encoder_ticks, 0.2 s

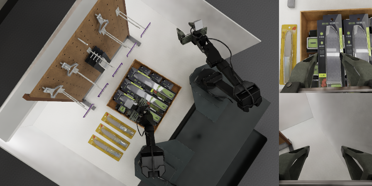R joints -29 -37 60 3 10 3, 288 -433 272, 75 -35 -56, -48 -87 -9, 69. L joints -51 10 45 56 30 -102, 279 90 96, 48 5 -88, 6 -100 -2, 53. Camera 251 54 1436, 3 -4 -100, -82 -57 0
1713,1624,2732,2077,2159,2081,69,1470,2160,2558,2680,2388,890,53

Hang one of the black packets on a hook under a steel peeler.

1713,1624,2732,2077,2159,2081,69,1470,2158,2547,2682,2388,895,54
